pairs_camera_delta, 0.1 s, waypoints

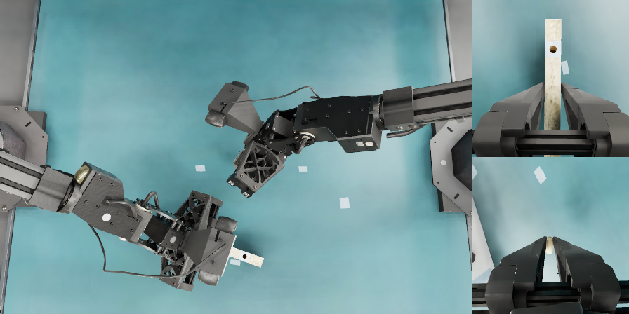R 11 19 750, -43 31 85, 48 -71 51, 6. L -30 159 728, 54 35 77, -33 92 -19, 16. Camera 797, 1 -21 -98

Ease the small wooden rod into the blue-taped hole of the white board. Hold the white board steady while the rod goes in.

R: position x=+10 y=+25 z=-26 rotation rx=+3.9 ry=-11.3 rz=-2.0 grip=-4 | L: position x=+0 y=+0 z=+1 rotation rx=-0.1 ry=+0.0 rz=-0.1 grip=-7
